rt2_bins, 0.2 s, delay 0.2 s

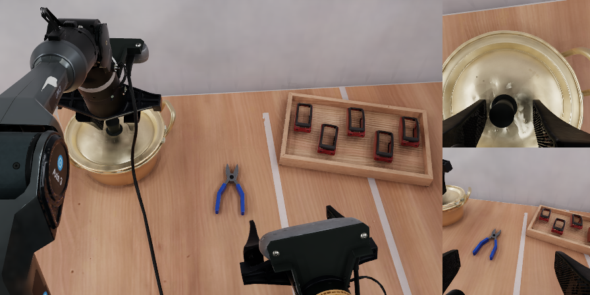R 181 -132 137, 93 10 -35, 13 -99 6, 100. L 401 122 99, 25 -2 -97, -7 -100 0, 47. Camera -133 -22 713, 61 -3 -79, -5 -100 0

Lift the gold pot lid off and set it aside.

0 128 128 128 128 128 128 0 128 128 128 128 127 128 181
